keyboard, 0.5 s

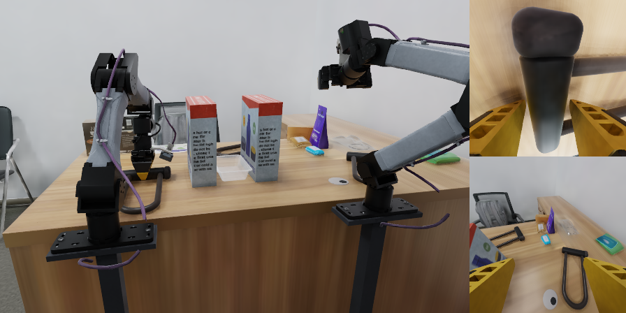R 331 54 950, 10 33 94, 99 -5 -9, 92. L -304 354 938, 3 98 -18, 19 -18 -97, 57. Camera 372, 0 30 96, 100 0 0

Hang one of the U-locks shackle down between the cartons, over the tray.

L> f1 w1 x5
